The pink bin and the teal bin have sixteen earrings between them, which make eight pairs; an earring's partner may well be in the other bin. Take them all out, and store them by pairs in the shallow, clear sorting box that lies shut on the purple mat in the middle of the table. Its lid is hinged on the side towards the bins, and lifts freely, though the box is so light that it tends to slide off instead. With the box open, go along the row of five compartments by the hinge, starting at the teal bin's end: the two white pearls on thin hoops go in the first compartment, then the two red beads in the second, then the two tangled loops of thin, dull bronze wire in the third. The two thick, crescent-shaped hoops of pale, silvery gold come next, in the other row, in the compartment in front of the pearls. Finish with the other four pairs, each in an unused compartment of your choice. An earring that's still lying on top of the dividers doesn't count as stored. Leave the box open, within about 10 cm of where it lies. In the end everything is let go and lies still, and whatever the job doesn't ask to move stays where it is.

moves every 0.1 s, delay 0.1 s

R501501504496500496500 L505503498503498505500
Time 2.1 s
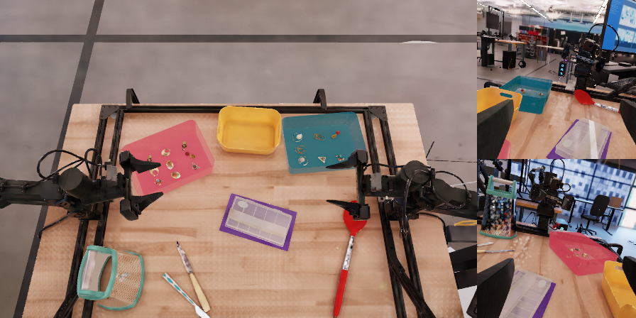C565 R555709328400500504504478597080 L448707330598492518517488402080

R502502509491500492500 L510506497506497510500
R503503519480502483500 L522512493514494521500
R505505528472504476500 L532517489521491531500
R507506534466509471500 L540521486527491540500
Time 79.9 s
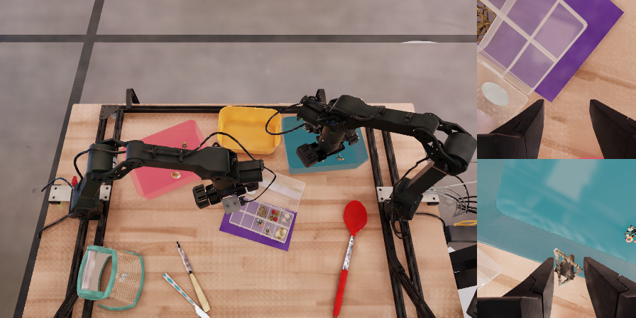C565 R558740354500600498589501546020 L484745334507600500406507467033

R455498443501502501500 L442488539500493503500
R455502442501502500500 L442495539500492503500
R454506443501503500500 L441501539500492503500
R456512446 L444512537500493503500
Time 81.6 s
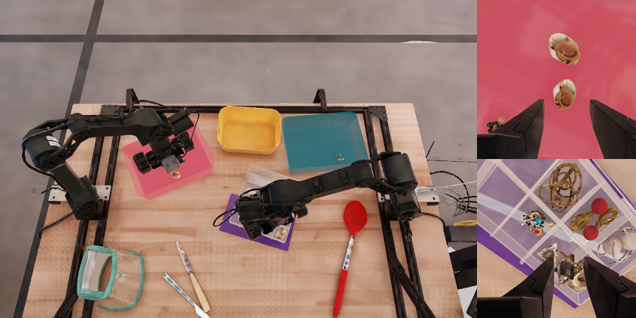C565 R523752311500600499591501542020 L442754362500600501413501451033

R500503501 L499515501
R500507501 L500518500
R500508501 L500515500
R500508501 L500512500
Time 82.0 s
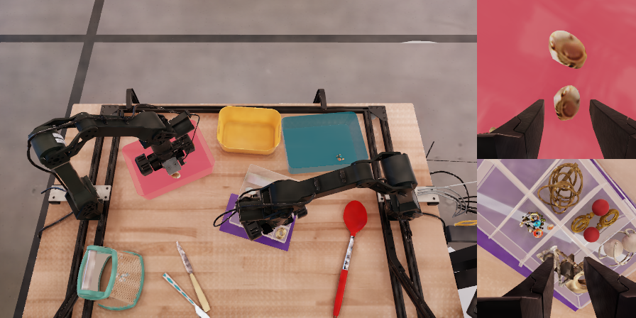C565 R523754311499600499591501542020 L442760363501600501413501451033

R500505501501500500514 L500506500500500500482
R500502500 L500502500500500500482
L499501500500500500489
R500500500499500500492 L499501499500500500495
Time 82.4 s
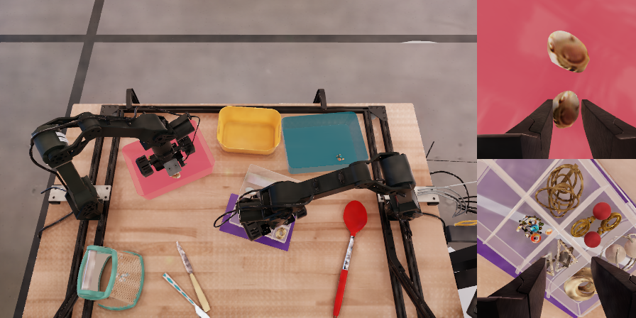C565 R523755311499600500591501542032 L442761363500600501413501451020

R499500500499500500491 L500501499500500500495
R500500500500500500494 L500501500499500501495
L500501500499500501505
hold
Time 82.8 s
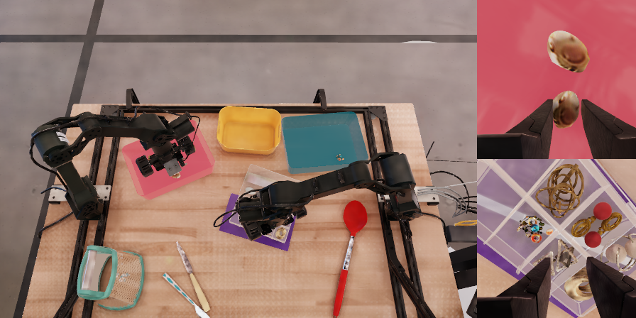C565 R523755311499600500591501542024 L442761363500600501413500451020

hold
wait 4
R502494502 L500493499
R505488504 L499485499
R517483517499499499506 L504470495500501500500
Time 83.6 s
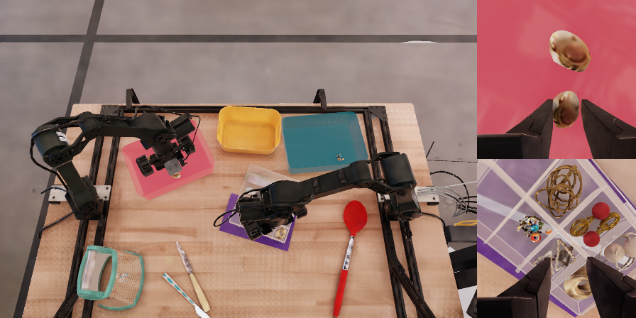C565 R524753312499600500591501541024 L442759363500600501413501451020

R528481528498497499506 L510459491
R540478540498495498505 L527458479500504499500
R546476544498495498500 L539463468500505500500
R550482548498495498500 L550475460500506500500
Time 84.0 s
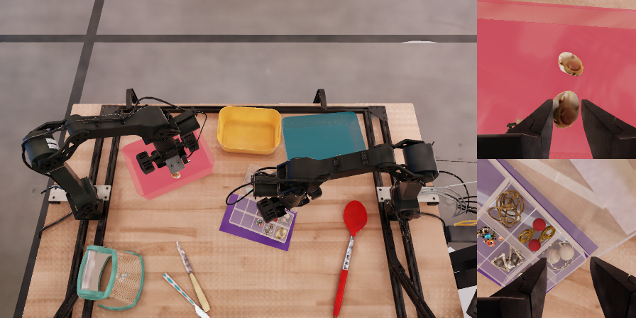C565 R538744326501600497589500546030 L452744355501600501410501455020

R552488549498495498500 L553486457499506500500
R551495550498495499500 L554497456499505500500
R552499550498495499500 L556504456499505500500
R552501551498495498500 L555509457500505500500
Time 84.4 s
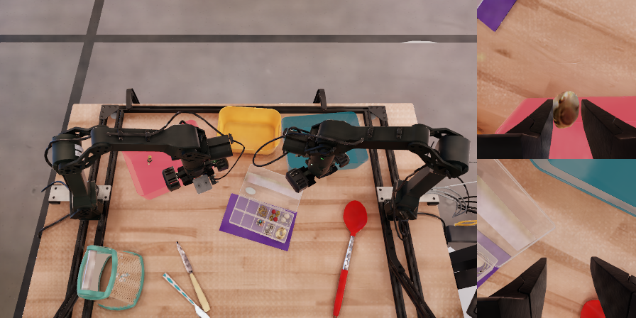C565 R559740346504600494586500552030 L474742338501600500407501462020

R552501550498495498500 L555511457500505500500
R544504543498495498500 L553511458500504500500
R538508537499496498500 L551511460500504500500
R526521526499497499500 L542510467500504500500
